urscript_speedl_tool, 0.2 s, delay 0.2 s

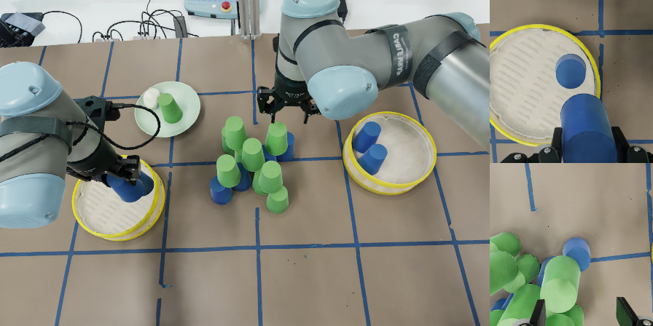R 70 606 374, 0 100 1, 100 0 -6, 67. L -292 612 235, 0 100 0, 100 0 3, 48. Camera 813, -4 91 40, 100 5 0

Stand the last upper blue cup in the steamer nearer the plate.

speedl(in_tool([0.001, 0.003, -0.002, 0.00, 0.00, 0.00]), a=5) # right
rq_move(62) # right
speedl(in_tool([0.000, 0.002, 0.000, 0.00, 0.00, 0.00]), a=5) # left
rq_move(230) # left
